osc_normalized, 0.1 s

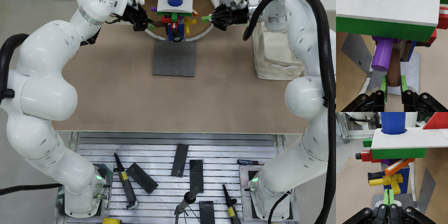R 572 -107 285, 5 97 -26, 100 -5 -1, 0. L 582 114 243, 9 -74 -67, -99 -13 0, 24. Camera -245 18 1165, 42 2 -91, 2 -100 -1

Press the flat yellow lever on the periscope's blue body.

[0.000, 0.000, 0.000, 0.000, 0.000, 0.000, 1.00, 0.020, 0.000, 0.000, -0.004, 0.006, -0.054, 0.99]
